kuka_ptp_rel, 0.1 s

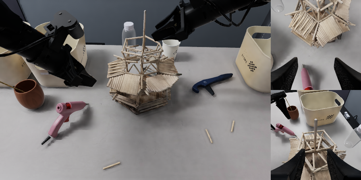R joints 16 107 -87 61 60 -90, 417 -60 244, 24 79 -57, 96 -28 2, 40. L joints -23 87 -59 -34 42 56, 331 131 169, 38 -48 -79, -78 -63 1, 64. Camera -18 -2 463, 71 0 -71, 2 -100 1

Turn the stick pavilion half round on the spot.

R: PTP_REL {A1 -0.03, A2 0.00, A3 -0.12, A4 -0.06, A5 0.08, A6 0.09}
R: GRIP(40.3)
L: PTP_REL {A1 0.20, A2 -1.84, A3 2.43, A4 3.20, A5 -0.85, A6 -3.86}
L: GRIP(64.8)
